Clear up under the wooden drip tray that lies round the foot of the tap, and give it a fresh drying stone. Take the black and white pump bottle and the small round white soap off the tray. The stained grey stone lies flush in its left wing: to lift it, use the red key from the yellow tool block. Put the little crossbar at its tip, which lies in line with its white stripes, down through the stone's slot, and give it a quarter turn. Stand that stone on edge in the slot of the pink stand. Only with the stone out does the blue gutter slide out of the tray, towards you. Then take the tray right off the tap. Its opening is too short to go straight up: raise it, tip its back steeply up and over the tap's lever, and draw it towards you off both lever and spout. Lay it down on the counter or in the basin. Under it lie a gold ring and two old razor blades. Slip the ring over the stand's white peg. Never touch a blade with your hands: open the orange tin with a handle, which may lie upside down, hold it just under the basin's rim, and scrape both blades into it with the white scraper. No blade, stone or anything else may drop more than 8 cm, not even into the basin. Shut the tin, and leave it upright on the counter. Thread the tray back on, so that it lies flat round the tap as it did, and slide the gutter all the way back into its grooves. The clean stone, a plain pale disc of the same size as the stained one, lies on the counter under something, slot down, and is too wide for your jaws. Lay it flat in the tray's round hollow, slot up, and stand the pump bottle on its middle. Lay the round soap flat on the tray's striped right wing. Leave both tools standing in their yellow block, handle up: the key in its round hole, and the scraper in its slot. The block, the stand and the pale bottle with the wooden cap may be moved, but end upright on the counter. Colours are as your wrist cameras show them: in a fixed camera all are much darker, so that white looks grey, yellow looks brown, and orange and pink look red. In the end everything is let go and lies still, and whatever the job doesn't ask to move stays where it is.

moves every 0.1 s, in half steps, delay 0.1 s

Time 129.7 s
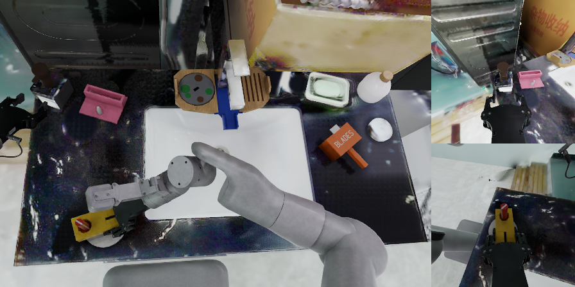C569 R464704279431567473464501593050e581664261 L419693341526550582595500469050e397673209

R499494573502490500490
R499496575502490500490
R499496575502492500490
R499498571502492500490
R498502565502492500490
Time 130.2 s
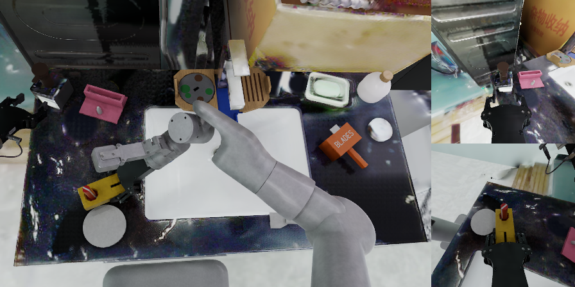C569 R465705296434567467456500590050e573658269 L419693341526550582595500469050e397673209

R497502555e466462531
R497498539500496500490e477464525
R502504532
R499508524
R498510518
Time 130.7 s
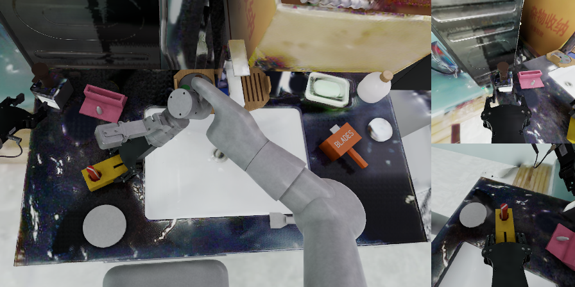C569 R465707305435568465453500588050e567652274 L419693341526550582595500469050e397673209

R498508516e489480511
R498506512e494476513
R502504514
R499502510
R497506504
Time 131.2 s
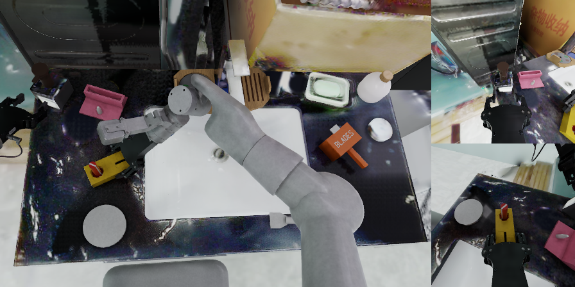C569 R465709308435568466453500588050e565650276 L419693341526550582595500469050e397673209

R496508502
R498506500e499490504
Re501490504
R502500502502500500518
R502500504500500500519
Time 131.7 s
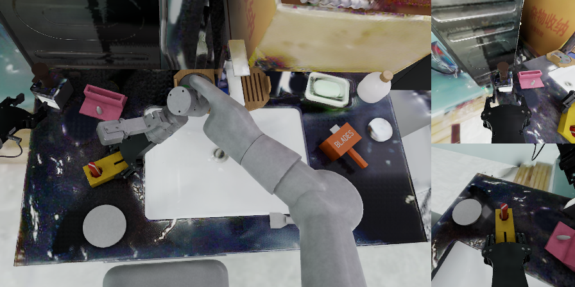C569 R464710308435567465453500588051e564649276 L419693341526550582595500469050e397673209

R502500502500500500516
hold
hold
hold
hold
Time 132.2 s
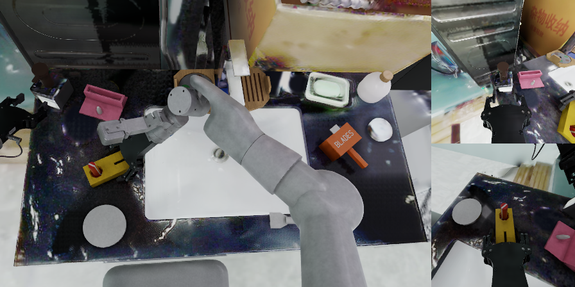C569 R465710308435567465453500588067e565648276 L419693341526550582595500469050e396672209

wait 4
R517476510 L512500484498514502500
R533452518 L525500471495530505500
R529458521 L515502476497522506500
R529458519 L511500478497522506500
R535450518 L524502469495532505500
R527458519e521460509 L511500478497522506500
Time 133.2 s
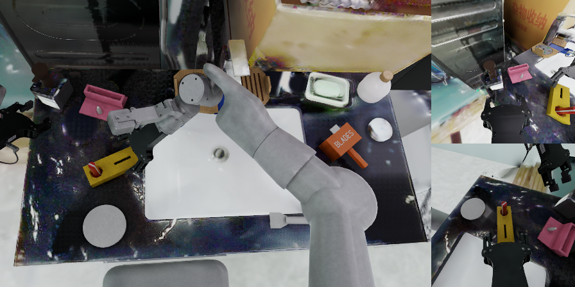C569 R472700312435567465453500588067e571644276 L425693334544554571584502446050e390666208

R540476515502516504500e560472492 L511502478497520506495
R564488514505528505500 L523502471497530504495
R560496511501522504500 L512500480497522504500
R557498505499522506493 L511500478497522506500
R561492506501530510493 L522500469497530506500
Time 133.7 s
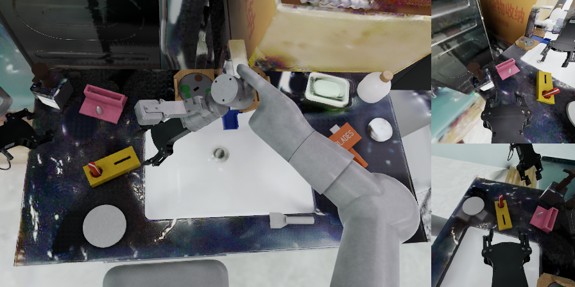C569 R482695315426564478469496595065e587641271 L430693327556558559571504430046e385659210

R557498507499524506495 L513500478497522504500
R557498503499524504495 L514500480497522504500
R561492506501530508495 L521500471497530506500
R557498505501524506500 L514500480499520504500
R557500505499524504495 L514500480499522504494
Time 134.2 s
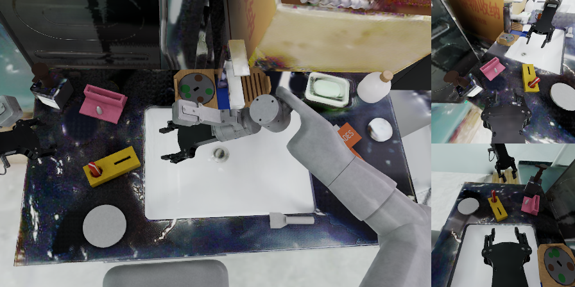C569 R497693318420559498493494600057e603641260 L434693321565562544553504415046e383655214

R563492506499530508500 L520500469497530506494
R555496505501524506500 L514498482497522504500
R557500503501522504495 L514498482497522504500
R563492506501528508500 L521500471497530504500
R555496505501524506500 L518498480499522504500e493474521
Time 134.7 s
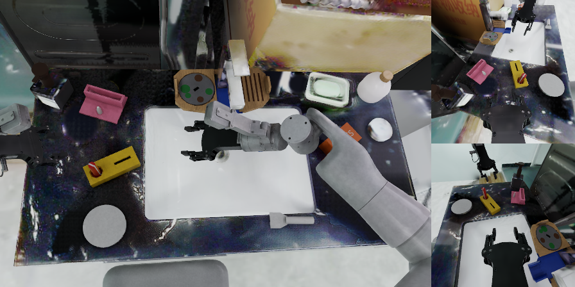C569 R512691320418553520519493598049e615639246 L440693313571566523529503404041e382652219

R555500501499524506495e529494446 L518498482499522504500e491470523
R563492506501530508500e533490439 L517500472497530506500
R555502503499522504500 L514498480497522504500
R552502499499522504500 L516498482497522504494
R561492506501530508500 L521500471497530506494e492452533
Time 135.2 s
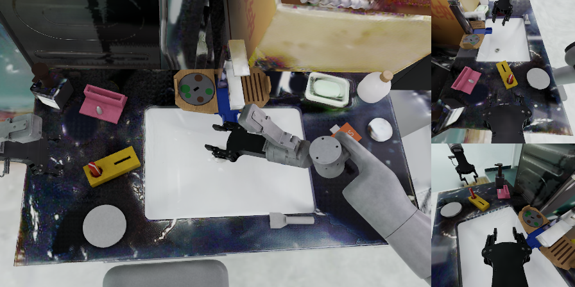C569 R524689322420549536538494592045e622636234 L443693307571570507509501400039e382648224

R555498503501522506500 L518498480499524504500
R555500501501522506492 L499498496501508504500
R563494506501530508492
R553498503499522504495 Le492476503
R551500502499520504495 Le493472505
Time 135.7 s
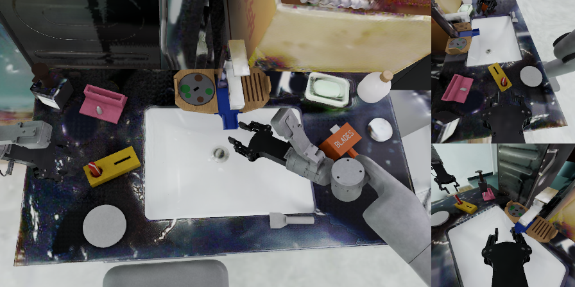C569 R538687324428544554558496581038e626629225 L446693304571570499499500400035e381643228

R551494506501524506500 L494500503
R553498501501524504500
R528502498500512502500
R524502499498510502495 Le496482502
R525498503499512504495 Le495478505
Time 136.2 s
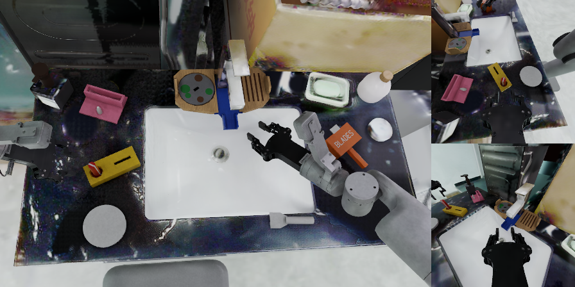C569 R548685326436540566571498570033e627623219 L446693304571571499499500400035e380640228

R526500501501512504500 L496500502
R520502499500508502500
R516502498498506502500
R514500500500506502500
R514500500500506502500 Le496482502
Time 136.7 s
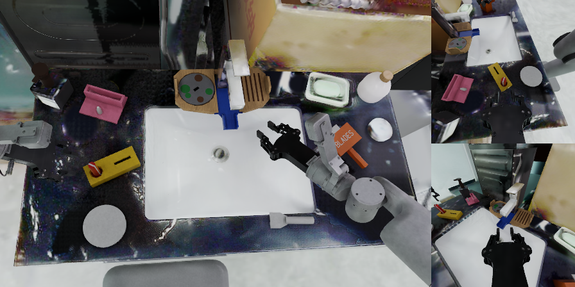C569 R553684326440538571576499565030e628621218 L445693304570571499499500400035e379637229

R514502500500506502500 Le496478502
R514500500500506502500 L496500501
R508502499
hold
hold
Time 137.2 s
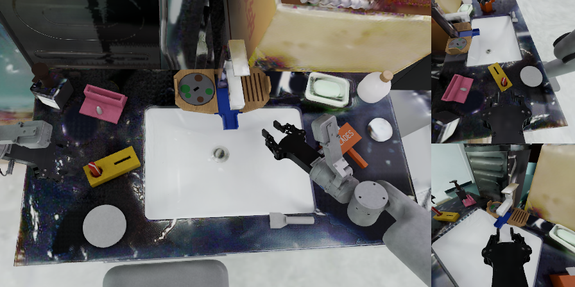C569 R555684327443537573579500562030e628620217 L445693304570571499499500400035e379635229

hold
L518508500501494492500
L534516500500490486500
L527516493499496490500
L524514495499498492500
L526512499501496492500
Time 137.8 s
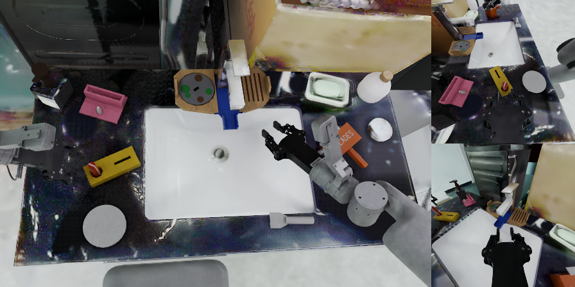C569 R555684326443537573579500562030e628620217 L450696305576565504504501400035e379636228

L526514497499498492500
L520510496499498494500
L516510498
L514510496
L514510498e501494510
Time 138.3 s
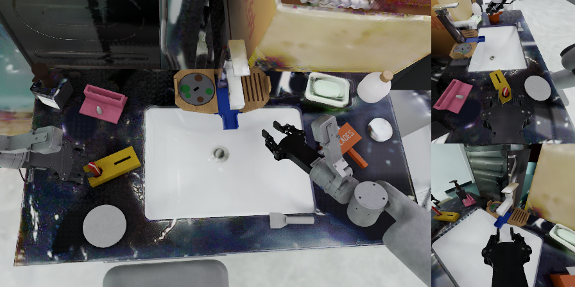C569 R555684326443537573579500562030e628620217 L455698305578562506507501400035e379638228

L516510498e501494510
L514506500
L510504499
L506502497500502500465
L504502498500502500465
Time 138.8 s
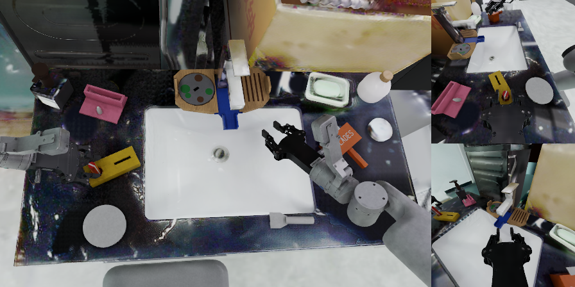C569 R555684326443537573579500562030e628620217 L457699305578562505507501400023e380638229

L502502498500500500478
L502502498500500500485
L502502498500500500485
L502502498498502500485
hold
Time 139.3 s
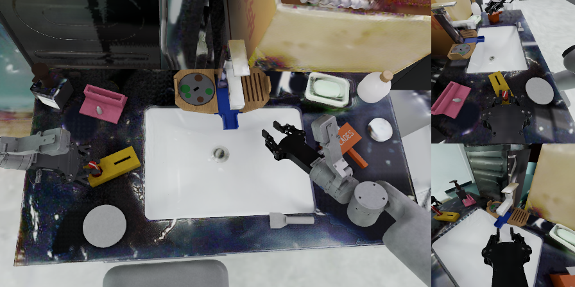C569 R555684326443537573579500562030e628620217 L457699305578562505506501400016e380638229

hold
hold
hold
L502490498
L500478498
L500468500
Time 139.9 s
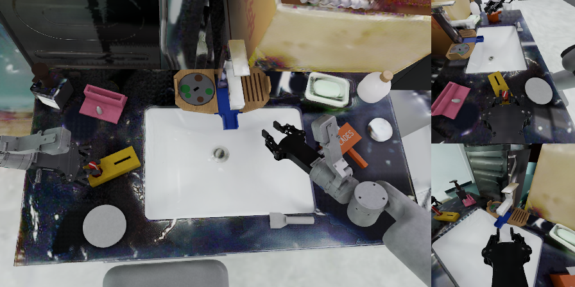C569 R555684326443537573579500562030e628620217 L457698304578562504505499400016e380637230

L500464502
L516462516502490500490
L530460530502480500490
L543474539502474500490
L550490546502470500490
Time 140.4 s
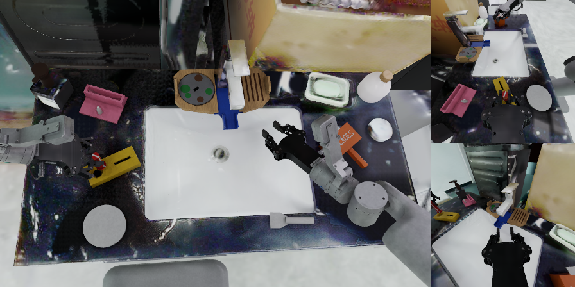C569 R555684326443537573579500562030e628620217 L462691310577563515519500402016e380636230

L540498531502480500490
L542500529500480498490
L548500544500472498490
L544500529500480500490
L544500529500480500490
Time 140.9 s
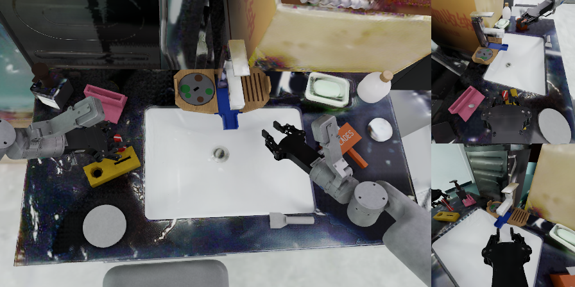C569 R555684326443537573579500562030e628620217 L473691319571563531540500408016e382640234

L548500544502472498490
L544498529502480498490
L542500529500480500490
L548500542500472500490
L546498530500480498490e535544524
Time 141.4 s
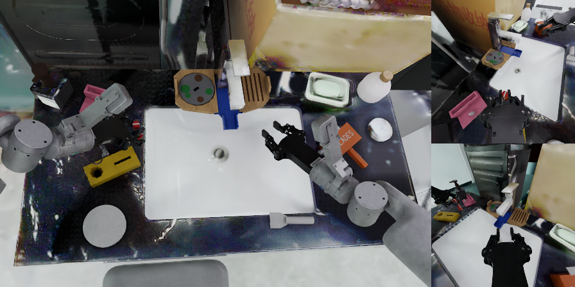C569 R555684326443537573579500562030e628620217 L482692331561563548561501421016e389647240

L546498528500480498490e543548523
L548500544500470498490
L544500529499480496490
L542502531500480498490
L542504545500470500490
